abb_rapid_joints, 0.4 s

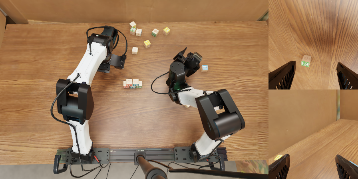R joints 19 106 41 52 54 23, 449 -241 159, 82 -57 -10, -58 -79 -22, 72. L joints -14 121 103 -67 -14 80, 429 184 105, 16 20 -97, -99 10 -14, 63. Camera 26 37 893, 32 -1 -95, -1 -100 0
T_ROB_R: MoveAbsJ [18.6,105.9,41.3,52.0,54.0,23.1], vmax, fine, tool0;
T_ROB_R: g_MoveTo 71.7;
T_ROB_L: MoveAbsJ [-13.9,120.7,103.0,-66.8,-13.8,80.4], vmax, fine, tool0;
T_ROB_L: g_MoveTo 63.4;

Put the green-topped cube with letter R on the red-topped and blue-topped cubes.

T_ROB_R: g_MoveTo 72.5;
T_ROB_L: MoveAbsJ [-7.0,130.6,111.5,-63.1,-36.7,97.6], vmax, fine, tool0;
T_ROB_L: g_MoveTo 62.6;
